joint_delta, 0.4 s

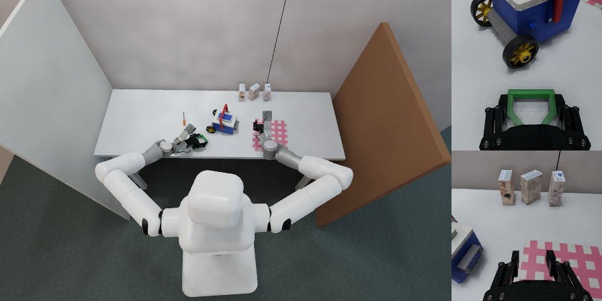R joints 104 63 -127 -113 104 -8 -44, 570 -245 141, 91 3 -42, 4 -100 0, 38. L joints -87 45 123 -89 -86 -5 -8, 535 85 23, 53 -68 -51, -78 -62 0, 64. Camera -180 -25 1245, 46 -2 -89, -3 -100 1

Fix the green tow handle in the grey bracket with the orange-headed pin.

R500500500500500500500501 L506491502519508491475459
